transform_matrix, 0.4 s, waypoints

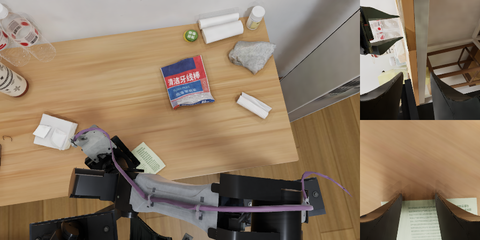R 177 147 19, 57 30 -76, 49 -87 2, 45. L 6 115 1, 97 -1 -24, -24 1 -97, 37. Camera 111 -19 707, 21 -3 -98, -16 -99 0
right matrix: 0.658 0.492 0.569 0.177 0.388 -0.870 0.304 0.147 0.645 0.021 -0.764 0.019; gripper: 0.045
left matrix: -0.008 -0.244 0.970 0.006 -1.000 0.007 -0.007 0.115 -0.005 -0.970 -0.244 0.001; gripper: 0.037

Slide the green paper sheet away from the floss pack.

right matrix: 0.661 0.516 0.544 0.168 0.407 -0.856 0.318 0.145 0.631 0.011 -0.776 0.020
left matrix: -0.008 -0.244 0.970 0.006 -1.000 0.007 -0.007 0.116 -0.005 -0.970 -0.244 0.001; gripper: 0.036
